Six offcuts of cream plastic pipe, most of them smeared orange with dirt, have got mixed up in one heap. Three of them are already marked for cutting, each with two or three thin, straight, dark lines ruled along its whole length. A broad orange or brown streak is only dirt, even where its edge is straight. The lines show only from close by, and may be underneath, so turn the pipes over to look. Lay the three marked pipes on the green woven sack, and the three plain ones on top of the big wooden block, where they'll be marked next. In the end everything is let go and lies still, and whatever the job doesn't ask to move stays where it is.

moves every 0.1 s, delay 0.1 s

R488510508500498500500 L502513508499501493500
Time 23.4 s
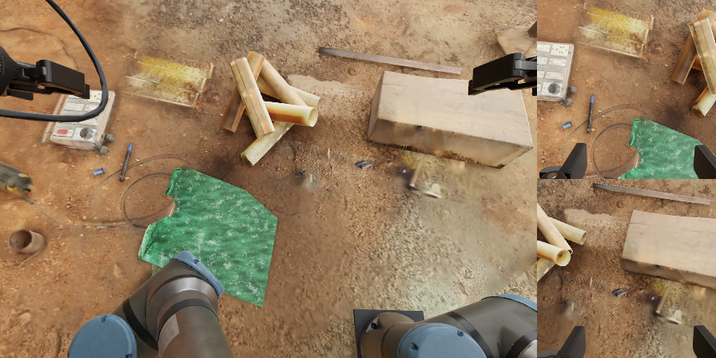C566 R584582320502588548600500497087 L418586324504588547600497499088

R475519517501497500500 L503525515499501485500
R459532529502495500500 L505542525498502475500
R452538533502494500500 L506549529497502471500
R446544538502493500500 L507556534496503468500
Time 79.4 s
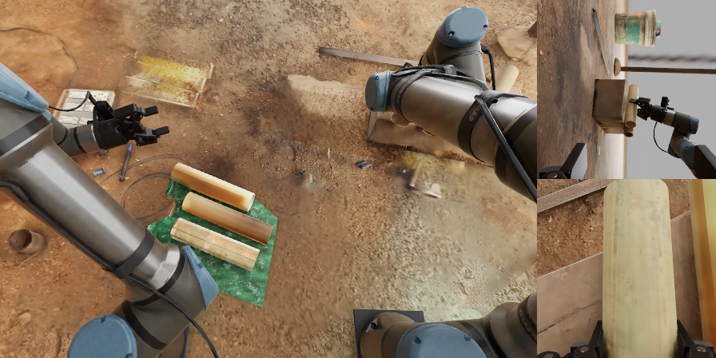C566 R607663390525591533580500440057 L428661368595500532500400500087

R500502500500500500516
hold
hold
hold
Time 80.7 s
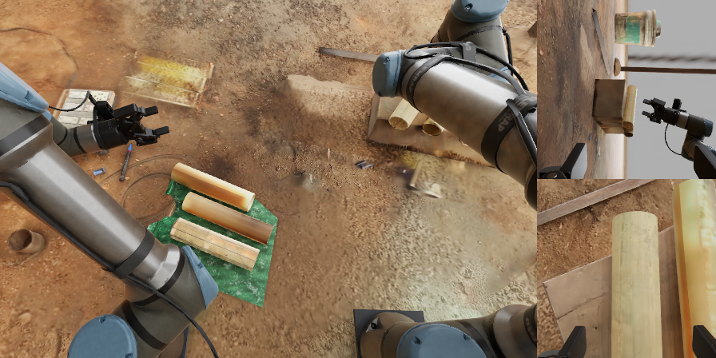C566 R605646387525591533580500440087 L428661368595500532500400500087

R494454493
R497473496
R499487499
R500498500
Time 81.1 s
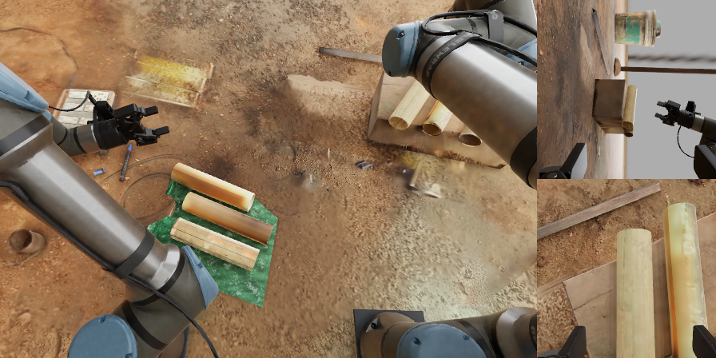C566 R603632384525591533580500440087 L428661368595500532500400500087

R500498501
R500498500
R500498500
hold
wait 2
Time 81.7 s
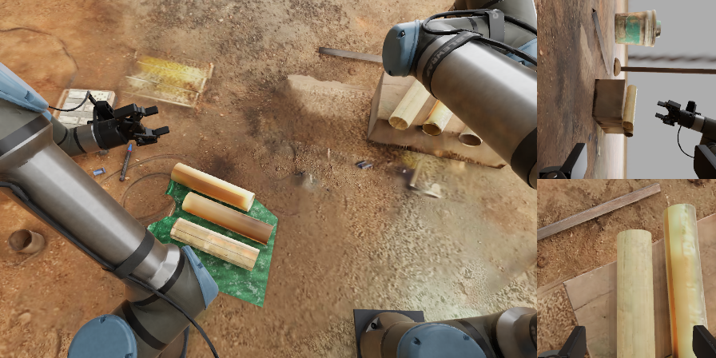C566 R603632384525591533580500440087 L428661368595500532500400500087

hold
hold
hold
hold
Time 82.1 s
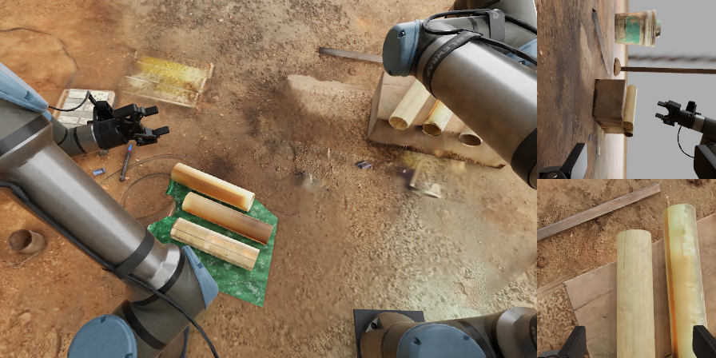C566 R603631384525591533580500440087 L428661368595500532500400500087

hold
hold
hold
hold
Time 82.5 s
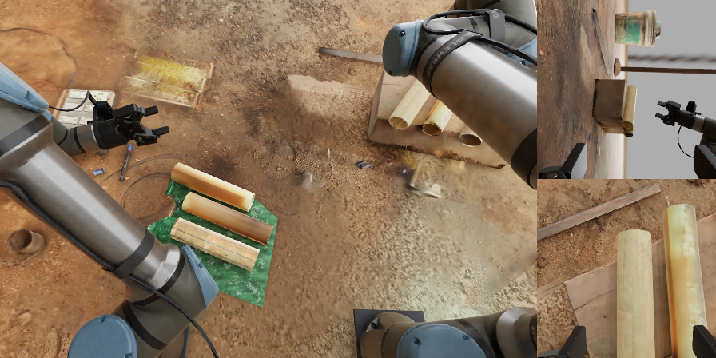C566 R603631384525591533580500440087 L428661368595500532500400500087

hold
hold
hold
hold
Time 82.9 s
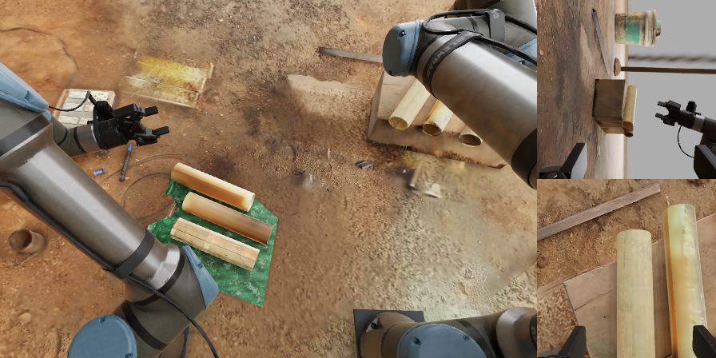C566 R603631384525591533580500440087 L428661368595500532500400500087

done
